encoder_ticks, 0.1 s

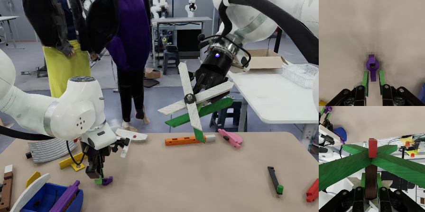R joints 40 24 -35 -76 51 64 40, 483 -99 288, -57 49 -66, -51 -84 -19, 21. L joints -47 9 24 -129 -4 138 70, 496 195 25, 0 -1 -100, -100 0 0, 22. Camera -90 -28 567, 90 3 -44, 3 -100 -2
2500,2324,1653,1181,2627,2775,2507,21,1510,2146,2320,586,2004,3616,2849,22

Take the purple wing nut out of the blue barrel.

2500,2324,1653,1181,2627,2775,2507,0,1510,2118,2322,594,2021,3582,2838,21
